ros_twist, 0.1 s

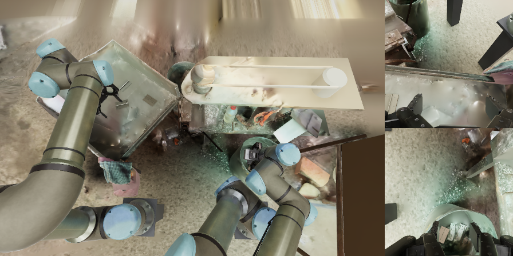R 271 -266 533, 16 12 -98, 98 -10 14, 46. L 443 362 703, -24 -35 -91, -85 53 3, 88. Camera 77 0 1461, 35 2 -94, 2 -100 -1

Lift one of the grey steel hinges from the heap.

right_twist: {linear: {x: -0.036, y: 0.143, z: 0.183}, angular: {x: -0.03, y: -0.38, z: 0.42}}
right_gripper: {position: 0.045}
left_twist: {linear: {x: 0.000, y: 0.000, z: 0.000}, angular: {x: 0.00, y: 0.00, z: 0.00}}
left_gripper: {position: 0.088}
